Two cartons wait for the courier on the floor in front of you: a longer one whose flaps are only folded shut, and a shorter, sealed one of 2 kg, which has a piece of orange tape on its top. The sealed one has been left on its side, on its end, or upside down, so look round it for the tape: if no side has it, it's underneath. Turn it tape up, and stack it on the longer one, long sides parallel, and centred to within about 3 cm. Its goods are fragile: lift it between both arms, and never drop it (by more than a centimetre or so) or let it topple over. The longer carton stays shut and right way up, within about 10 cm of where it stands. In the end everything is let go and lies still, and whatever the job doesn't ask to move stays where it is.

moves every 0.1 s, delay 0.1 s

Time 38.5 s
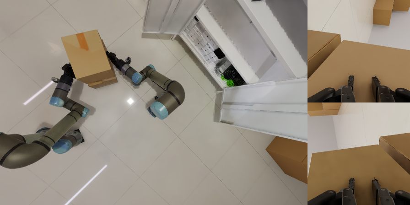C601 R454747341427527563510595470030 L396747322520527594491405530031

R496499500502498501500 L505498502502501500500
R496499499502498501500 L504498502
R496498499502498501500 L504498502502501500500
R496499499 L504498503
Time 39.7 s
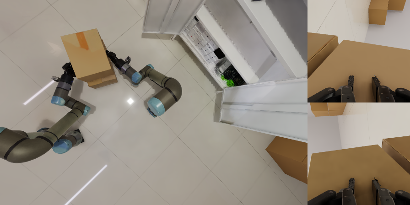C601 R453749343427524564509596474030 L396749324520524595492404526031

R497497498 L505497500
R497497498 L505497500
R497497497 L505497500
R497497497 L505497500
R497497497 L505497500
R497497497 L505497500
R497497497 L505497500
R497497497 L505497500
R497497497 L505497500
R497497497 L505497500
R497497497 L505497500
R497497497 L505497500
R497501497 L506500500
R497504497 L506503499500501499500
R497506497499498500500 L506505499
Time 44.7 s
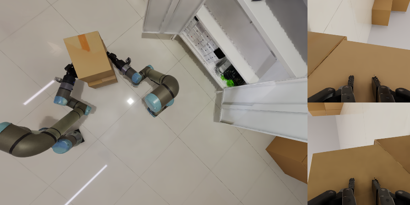C601 R454756343427525563509596473030 L396756324520525595491404527031

R511502502 L491500495
R511497503499500500520 L489495496500500500520
R511494504499500500520 L488492496500500500520
R514491505500500500518 L486491496500500500518
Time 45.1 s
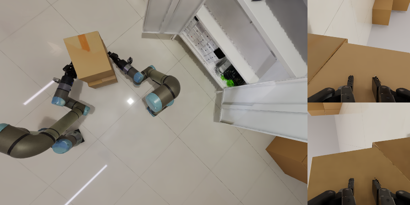C601 R458755344426526562509595471045 L392756322520525595491404528044

R511493504 L489493496500500500506
R508491502500500500537 L492490497500500500537
R506488502500500500537 L494487498500500500537
R506485502500500500536 L494484498500500500536
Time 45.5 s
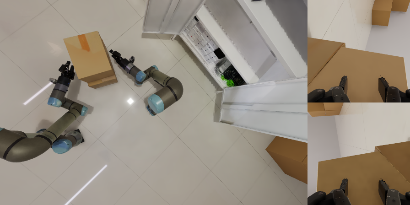C601 R461752345426526563509595472065 L389752321520526594491404528064

R506485503500500500522 L494483498500500500524
R506484503500500500509 L494483498500500500512
R504489502 L496488499
R503488501 L497488499
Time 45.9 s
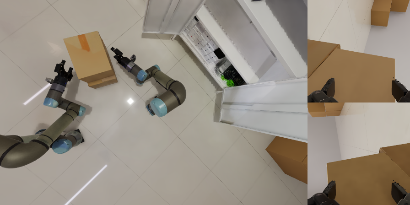C601 R463747346426526563509595472087 L387747320520526594491404528088

R502488501 L498486499
R503482502 L497481499
R503483502 L498482500
R503482501 L497482499
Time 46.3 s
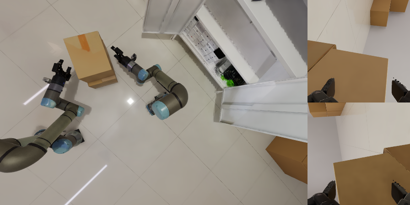C601 R464742347426526563509595472087 L386742320520526594491404528088

R502485501 L498484499
R501490501 L498489499
R501496501 L500495500
hold
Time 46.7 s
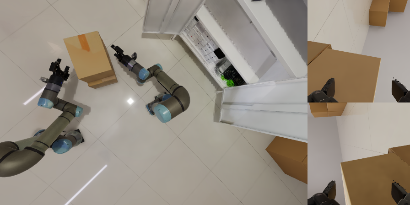C601 R465738347426526563509595472087 L385739320520526594491404528088

hold
hold
hold
hold
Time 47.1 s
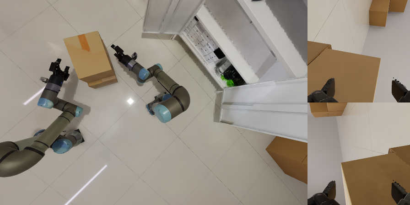C601 R465738347426526563509596472087 L385738320520526594491404528088

hold
hold
hold
hold
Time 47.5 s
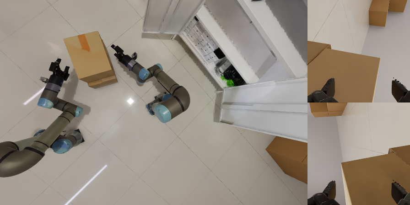C601 R465738347426526563509596472087 L385738320520526594491404528088

hold
hold
hold
hold
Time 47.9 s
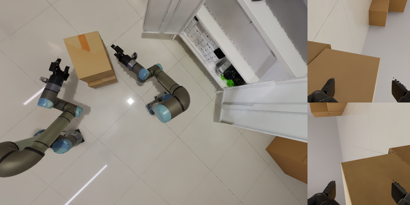C601 R465738347426526563509596472087 L385738320520526594491404528088

done
